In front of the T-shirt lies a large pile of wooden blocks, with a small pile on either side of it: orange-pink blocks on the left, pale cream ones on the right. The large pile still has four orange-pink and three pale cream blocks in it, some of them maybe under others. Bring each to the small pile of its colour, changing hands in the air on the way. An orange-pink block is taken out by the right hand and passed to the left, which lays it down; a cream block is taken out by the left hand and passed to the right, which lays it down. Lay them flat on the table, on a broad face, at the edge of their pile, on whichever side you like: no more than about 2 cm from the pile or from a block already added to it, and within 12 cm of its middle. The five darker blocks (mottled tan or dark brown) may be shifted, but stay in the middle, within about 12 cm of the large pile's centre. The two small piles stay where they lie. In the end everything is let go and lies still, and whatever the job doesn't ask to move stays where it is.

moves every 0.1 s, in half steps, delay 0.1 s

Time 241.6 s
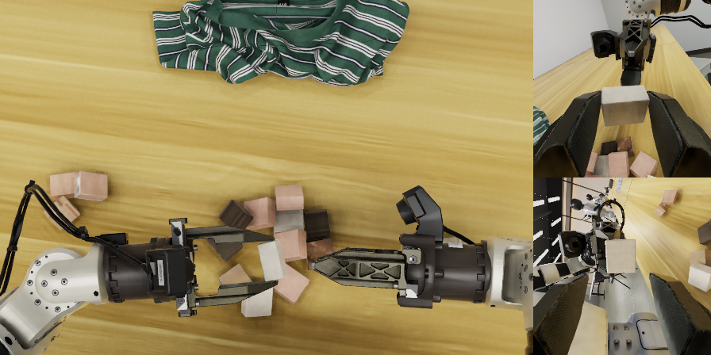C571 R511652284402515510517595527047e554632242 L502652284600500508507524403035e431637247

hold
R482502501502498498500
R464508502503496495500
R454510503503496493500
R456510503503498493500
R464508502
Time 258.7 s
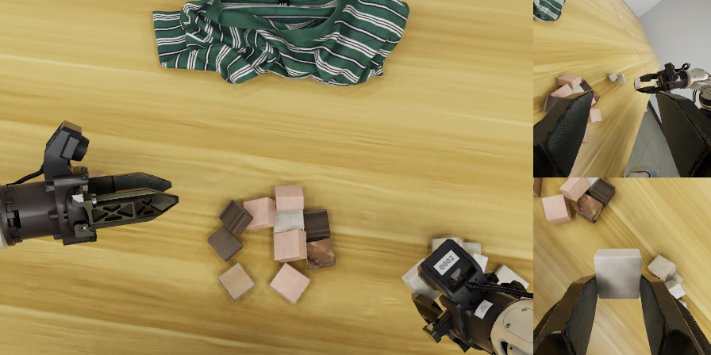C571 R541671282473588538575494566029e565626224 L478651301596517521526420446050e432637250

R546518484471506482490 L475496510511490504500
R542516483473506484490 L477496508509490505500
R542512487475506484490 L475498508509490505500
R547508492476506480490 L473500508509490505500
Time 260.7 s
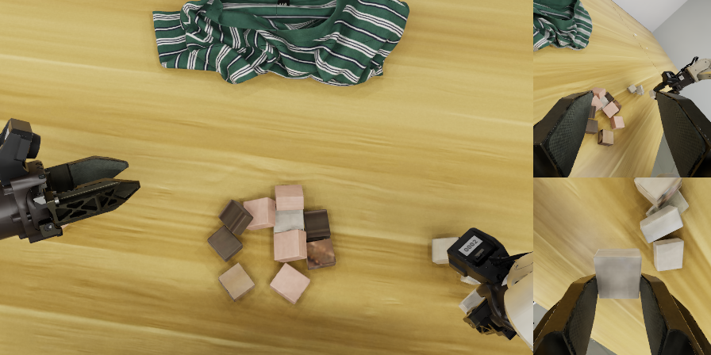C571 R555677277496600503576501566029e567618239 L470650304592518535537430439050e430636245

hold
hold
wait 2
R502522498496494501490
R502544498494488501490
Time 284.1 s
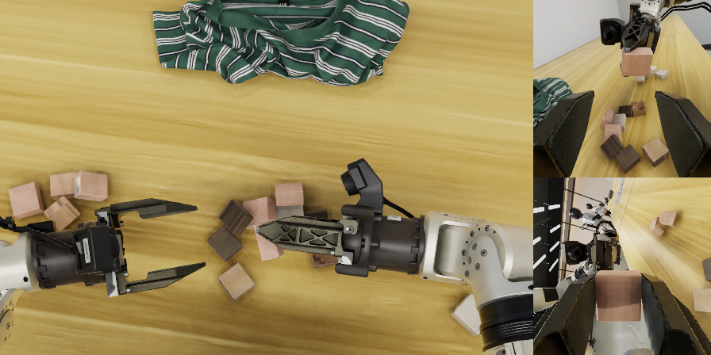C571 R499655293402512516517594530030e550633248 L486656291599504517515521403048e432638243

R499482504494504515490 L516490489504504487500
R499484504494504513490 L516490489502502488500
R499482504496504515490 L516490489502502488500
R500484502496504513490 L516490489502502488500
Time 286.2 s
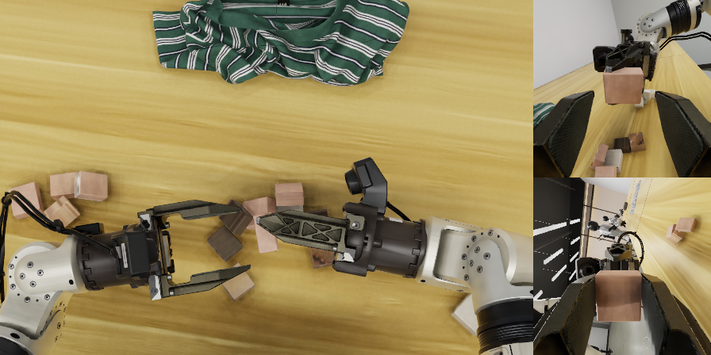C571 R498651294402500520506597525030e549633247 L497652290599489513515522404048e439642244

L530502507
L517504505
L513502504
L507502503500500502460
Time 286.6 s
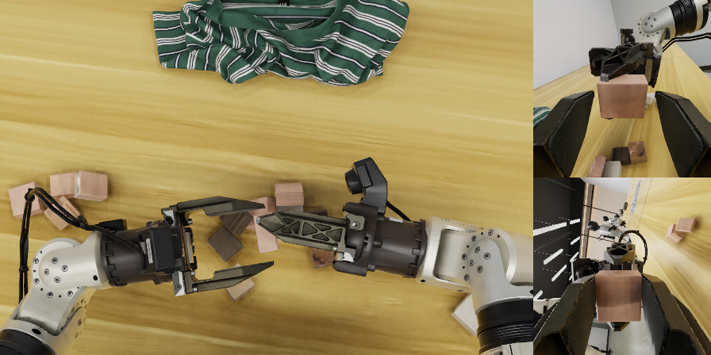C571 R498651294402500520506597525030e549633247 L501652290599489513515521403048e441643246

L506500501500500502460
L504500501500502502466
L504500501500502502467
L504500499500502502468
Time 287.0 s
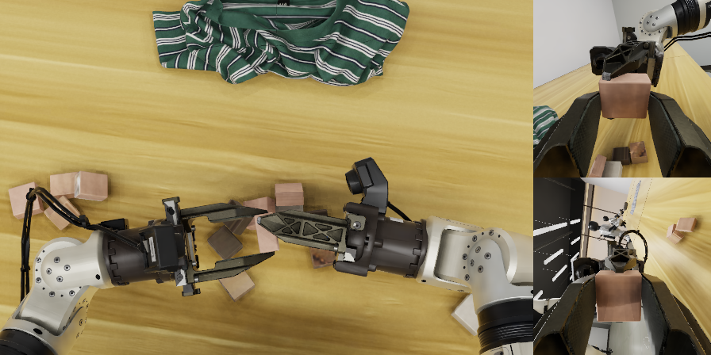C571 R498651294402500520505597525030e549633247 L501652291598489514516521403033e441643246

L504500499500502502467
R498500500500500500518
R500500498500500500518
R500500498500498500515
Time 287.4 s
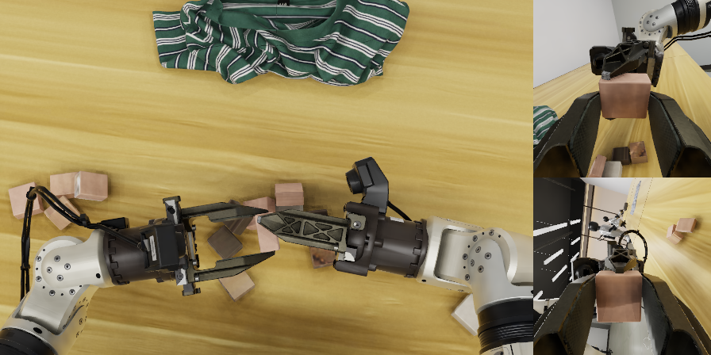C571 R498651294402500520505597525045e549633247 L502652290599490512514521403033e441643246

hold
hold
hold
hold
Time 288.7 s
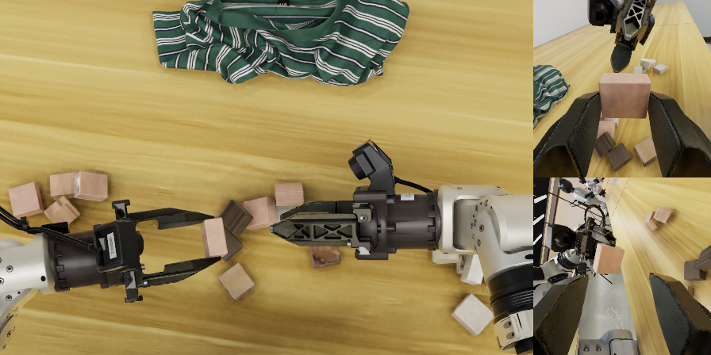C571 R502656294403523504523585547047e551627253 L488657291596518519517513402033e428636241

R497526507525478468500 L447520511483486533490
R497526509525478468500 L447520511483486533490
R497526509525478468500 L443520511483486533490
R496524511527478467500 L443520511483486533490
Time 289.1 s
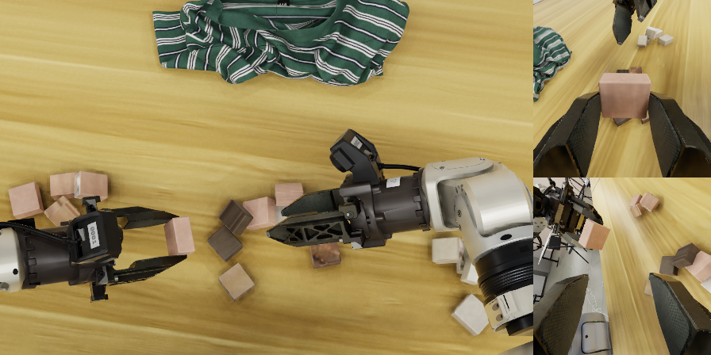C571 R502660295410543496531571564047e550624257 L478661292588542522521507403033e421629240

R498524511527478467500 L441522512483484535490
R498524512529478467500 L441522512483484535490
R498524512529478467500 L441522512483484535490
R496522513529478467500 L439520512483484535490
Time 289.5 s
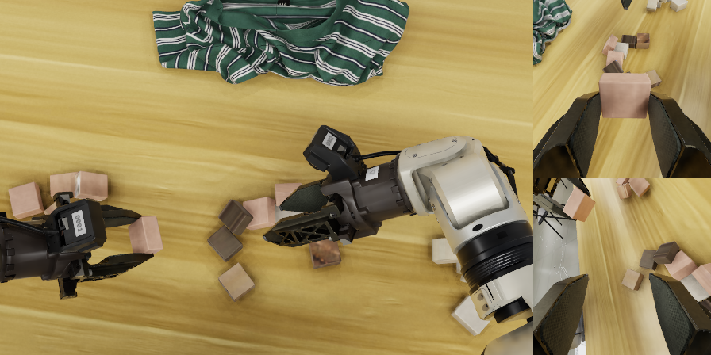C571 R502665297421561493534553578047e548622259 L469665293576561523527502404033e417624242

R496522513527478467500 L439518514485486535490
R498522514527478465500 L437518512485486535490
R499522516529478465500 L439520510483486535490
R501520516529478467500 L438522508484486537490
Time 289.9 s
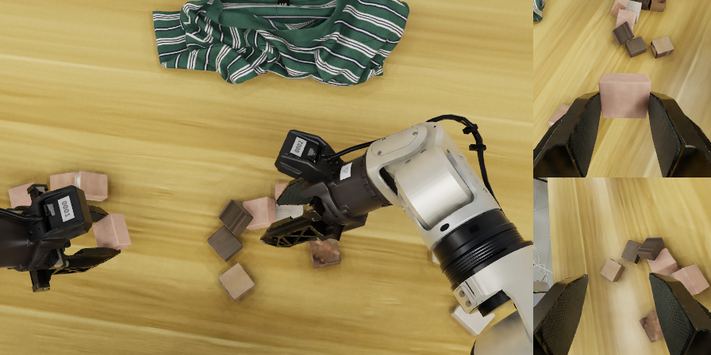C571 R501668298433574493532537587047e546621261 L462668294563575521532500405033e415620244

R498520514529478467500 L437524508484486537490
R499520516529478467500 L434524507484486537490
R499520516527478467500 L432524507482484539490
R501520518527478467500 L428524508482484539490
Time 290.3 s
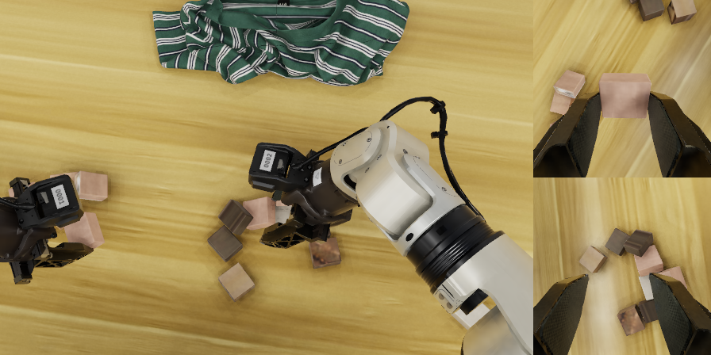C571 R501672299449586497524517596047e544620263 L454671296546587517538498408033e415617248

R503518520529478467500 L428522508482484539490
R501518518527480467500 L428524504484484537490
R501514516524482472500 L436520504487486534490
R500510514520486476500 L446516503488488528490
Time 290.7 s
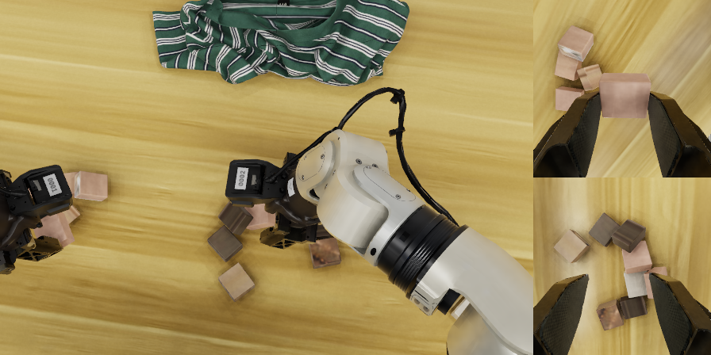C571 R500676301466594504512500599047e541620265 L445675296526596510544497410033e417616254

R504504513516492485500 L462510504493492517490
R502502514512494488500 L466506505494492515490
R500502514513494490500 L470506505496492515490
R502502514512494488500 L469504507496492515490
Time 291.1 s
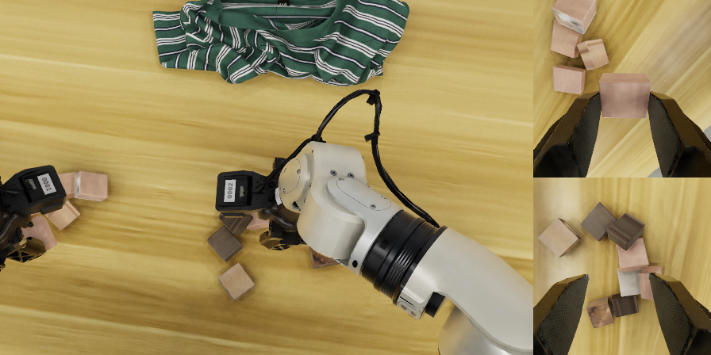C571 R500678302474596509505492600047e539620265 L440677296516599505547497412033e418616256

R502502514512494488500 L469504507496492515490
R498500512512492488500 L469504509498492514490
R498502514513494490500 L469504507496492515490
R500498514511496492500 L475502506498494511490
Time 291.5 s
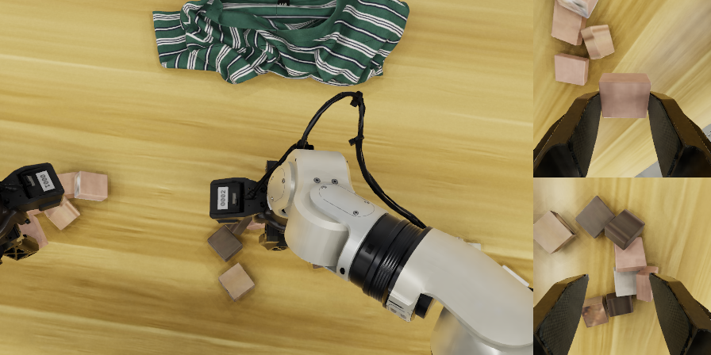C571 R500679302480597513500487599047e538620266 L437678296508600502549498413033e419616258

R500496512508498497500 L481498507501496508490
R502494510506500497500 L485498507503496504490
R500494510 L487496508503496504490
R500494510 L487496506
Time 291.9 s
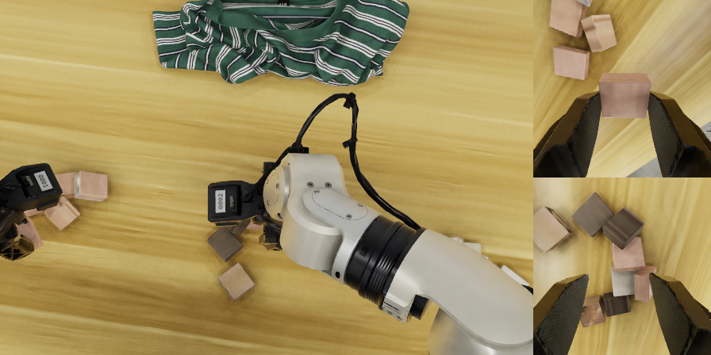C571 R501680302481597514499486599047e537620266 L436678296507600501549498413033e419616259

R500494512 L487496506
R499496508 L489496508
R501496506 L491496506
R499496504 L495496505
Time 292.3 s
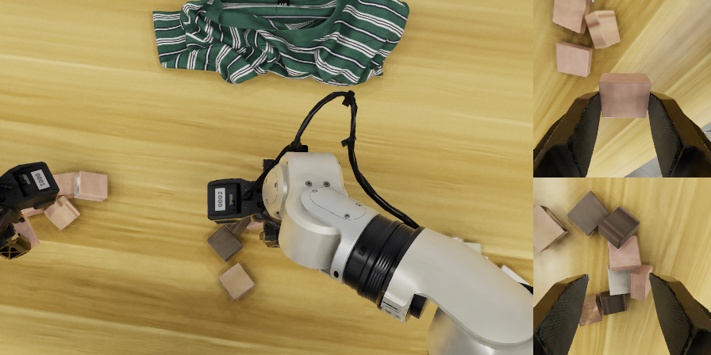C571 R501679303482597515499484599047e537620266 L435678297505600501550499414033e419616259

L498498502
hold
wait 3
R496514503 L504522499
R491526508498500500500 L508544499501500504490
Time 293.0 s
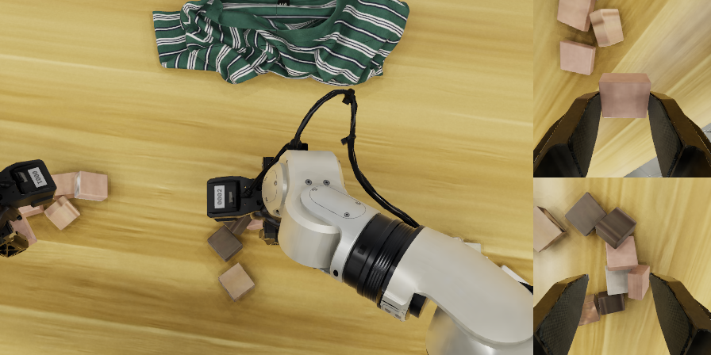C571 R501679304482597516499484599047e536620266 L435678297505600502551499414033e420616259

R492538511 L508554497
R493546509496500499500 L505556493
R501546506 L499548494
R503544504 L503542495
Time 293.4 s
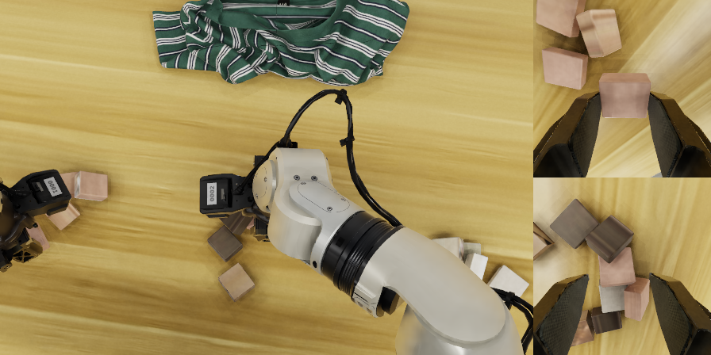C571 R498684306482597515499485599047e531621266 L436686297504600503551500414033e422621259

R500536502 L501532496
R504530501 L503526493
R506520499 L501518492
R504514497 L503514493
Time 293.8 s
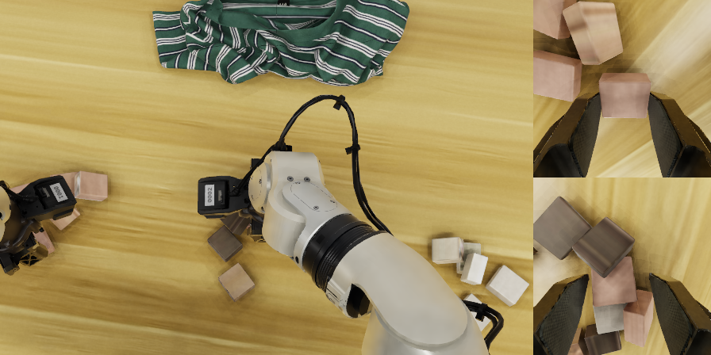C571 R497689307482597515500485599047e526623265 L436691298503600503552501414033e424623259

R504510497500500500460 L503510493496502503514
R506508497500500498460 L505508493496502503512
R499506494498498500467 L505506493498502500510
R501506494498498500470 L505504495
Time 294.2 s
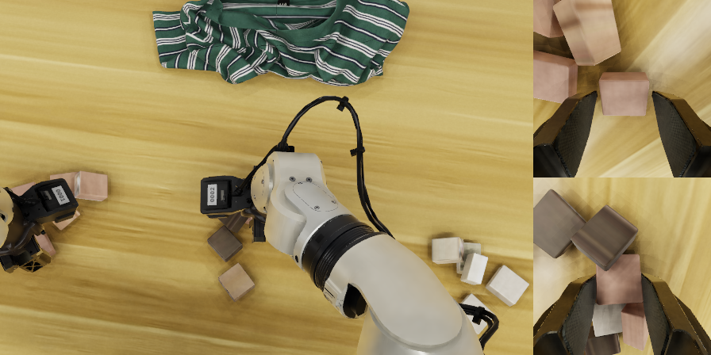C571 R498690307482597515501485599032e525623265 L436692297502600502551501414044e424624259

R501506494498498500470 L506504497
R501506494500500498470 L506502497
R505502479 L504482497
R511498466 L502464498502500498500
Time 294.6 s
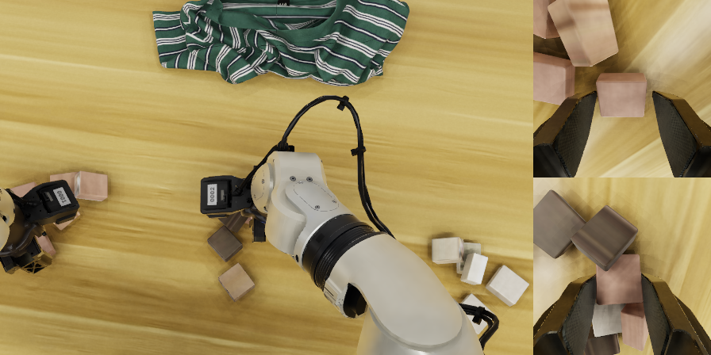C571 R498690307482597516500484599032e526623265 L436692297503600502551501414044e424623259

R507488458 L506450499507500491500
R502476463498498502490 L510444500512500484500
R495460472495500507490 L520446501515502477500
R494448479490504512490 L529448503518504475500
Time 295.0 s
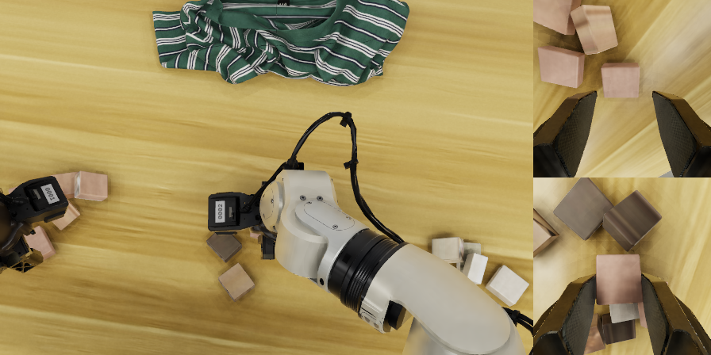C571 R501687302483597516500484599032e534624264 L436684296507600506550501414044e420620256

R493442485485512519490 L537454506522504472500
R494440491482516523490 L539460506524504472500
R490450489477518530490 L544464507526504471500
R490458491475520532490 L546464509526504471500
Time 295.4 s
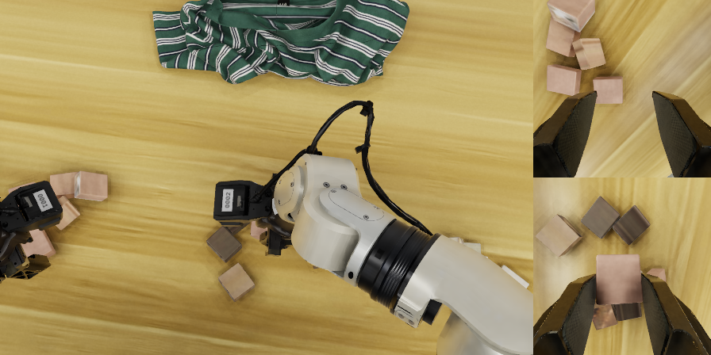C571 R501679300474596509508493599032e540621264 L441679294522596515549502413044e416618250

R490466491473522535490 L546466509528502471500
R492472491473522535490 L546466507528502471500
R492476491474522537490 L547468504525504470500
R494476491474524537490 L550468506525504470500
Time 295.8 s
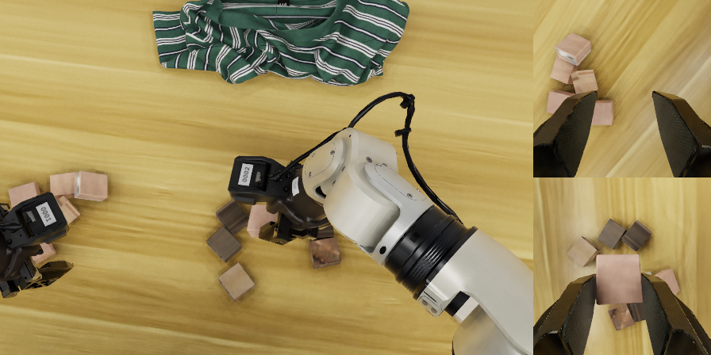C571 R500673299457590500520510597032e543620264 L449675293538589527549506413044e415619242

R495474493474524537490 L549468504525504470500
R495472493474524537490 L547470502525504470500
R495472493476522536490 L547468500526504471500
R495472495476524536490 L547468500526504471500
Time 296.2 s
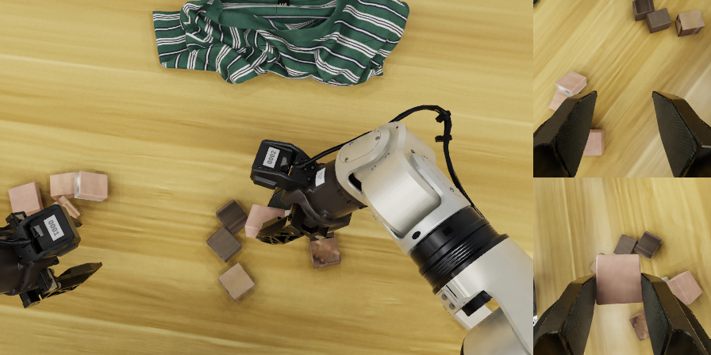C571 R499670298440580494530530591032e545621262 L457671293553576537548508413044e415621236

R495472495473524535490 L544470497526504471500
R495470495473522535490 L542472497526504471500
R499472494473522535490 L542474497524504474500
R499472492474524537490 L540476496524502474500
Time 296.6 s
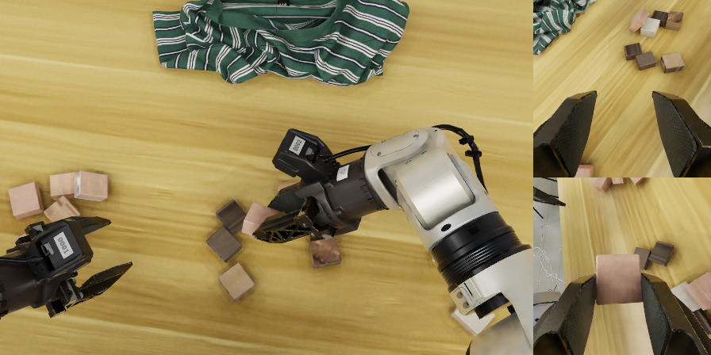C571 R499666297425565492534549580032e546623260 L465667292566560545548512413044e417624231

R499472494474524537490 L543478491522504472500
R497470494474524537490 L542480487520504472500
R497470496474524537490 L542480487520504472505
R497470494474524537490 L542482485520504472505
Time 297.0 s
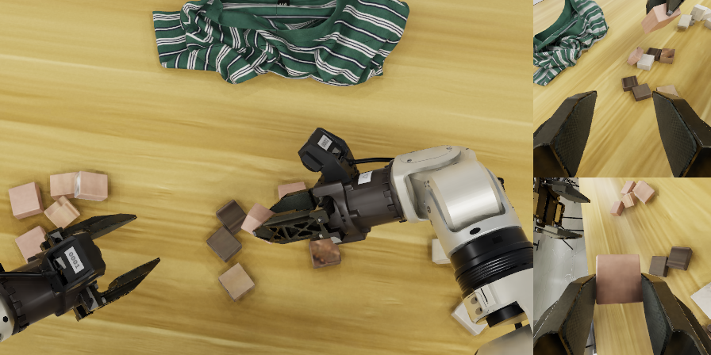C571 R499662296413548495533567566031e547625258 L473662292575541552550516415045e421629227

R499470496475524534490 L544482485520504472500
R499468496475522534490 L544482485520506472500
R499468496476522536490 L544480485522506472500
R499468496476522536490 L544480485522506472500
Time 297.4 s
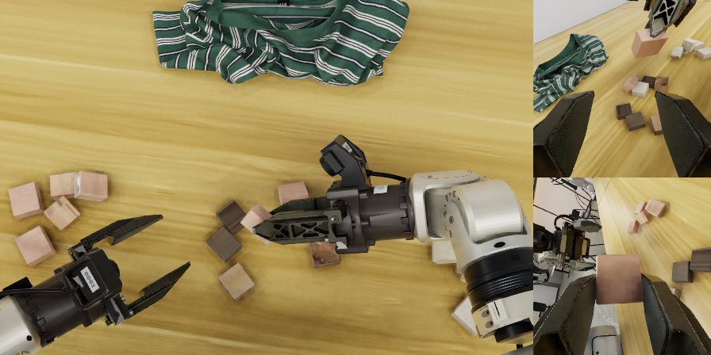C571 R498658295405530502527582551031e548628255 L480659291581521554551519416048e426634225

R499470496475522534490 L544482483518506475500
R498472498481518530490 L538484484517506479500
R495474497484514525490 L532486483513506482500
R498480498491508518490 L520492487508504489500
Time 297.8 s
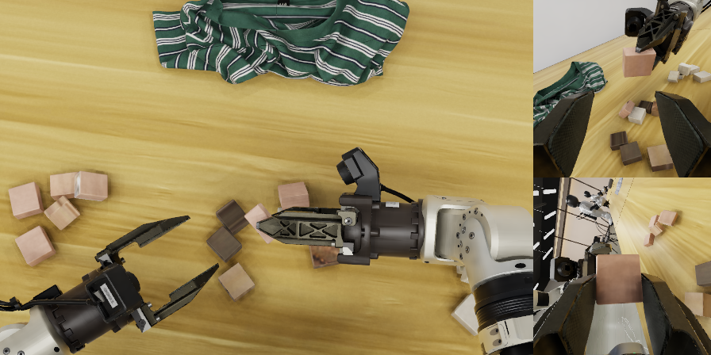C571 R499655294402514511518592536031e549630251 L486656290584504554552522418048e431638226

R498482498492508515490 L518494487505504491500
R498486498492508513490 L518494489504504489500
R497484496490508516490 L520492489506504487500
R497482496492506515490 L520492489506502487500
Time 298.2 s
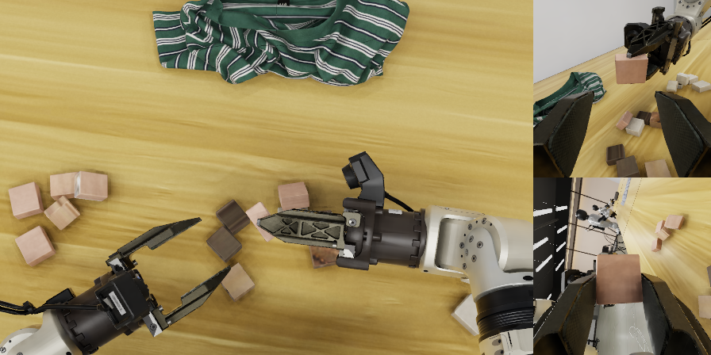C571 R499654294402508516513595530031e549632249 L489654289585496553553523418048e434640226

R497484496490508516490 L520492487506504489500
R497486496492506513490 L518494489505504491500
R497488496496502511490 L513496492503502493500
R497490496499500506490 L509498490
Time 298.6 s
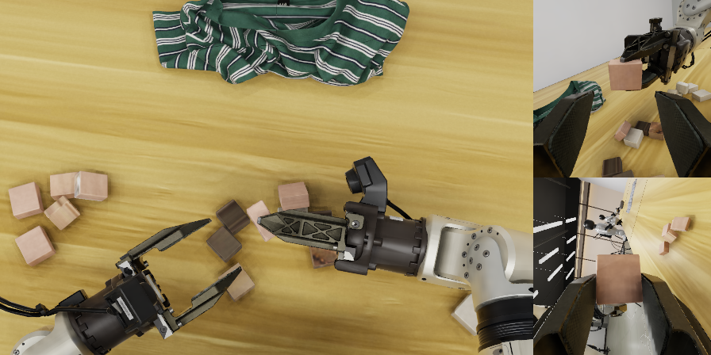C571 R499652294402503520508597525031e549633247 L491653289585490552553523419048e437641227

R497492496 L507498491
R497492496 L505498493
R497494496 L505500493
R497496496 L505500493
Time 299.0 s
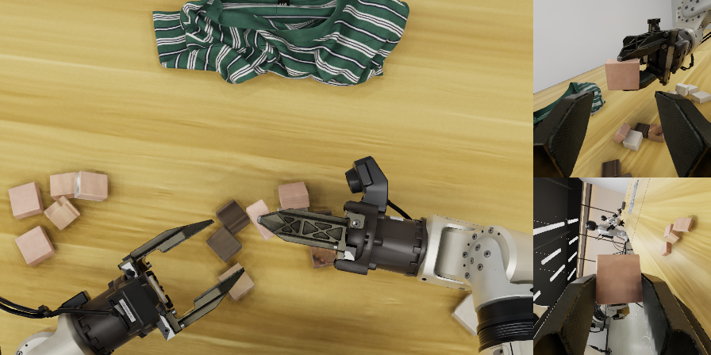C571 R499652294402502520507597525031e549633247 L492653288585489552553523419048e437641227

L503500495
hold
hold
hold
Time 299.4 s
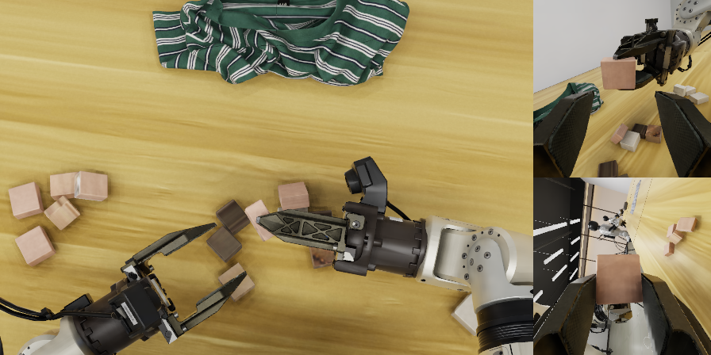C571 R498651294402501520505597525031e549634247 L492653287585488552553523418048e437642227

hold
L512496512498502500500
L524494524496504501500
L533492531494504501500
L535494529
L530496521
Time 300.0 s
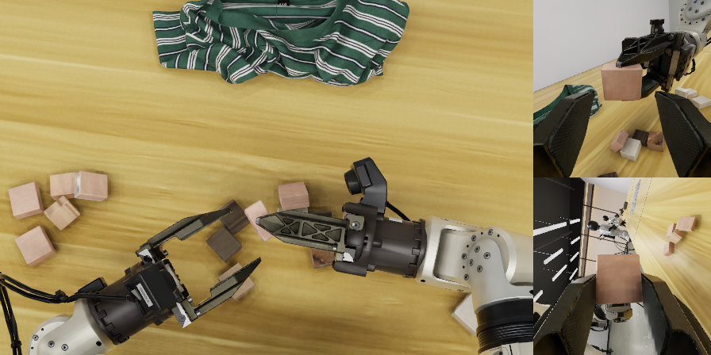C571 R498651293402501520506597525031e549634247 L496652291586489551552521417048e439642230

L525498516
L516500510
L511500508
L505500505500500500460
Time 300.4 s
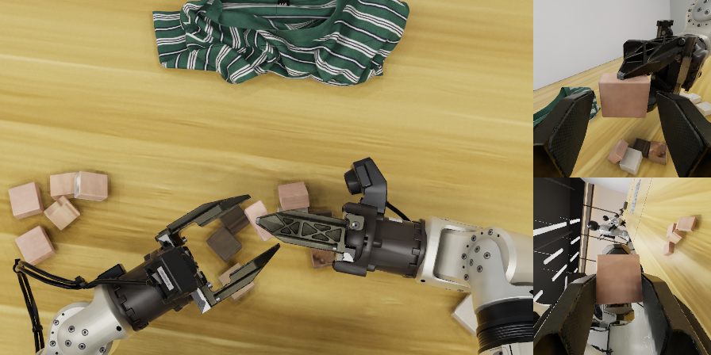C571 R498651293402501520506597525031e549634247 L500651294585490551552520417048e441643232

L503500504500500500460
L502500502500502500466
L502500502500502502467
L502500502500502502468
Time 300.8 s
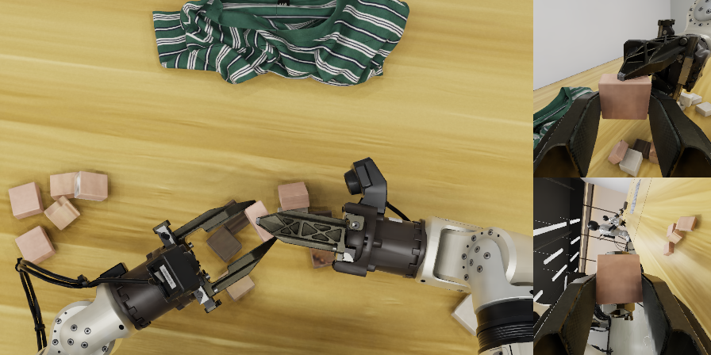C571 R498651293402501520506597525031e549634247 L500651294585490551552520417033e441644232

L502500502500500502468
R500500500500500500517
R500500500500500500517
R500500500500500500515
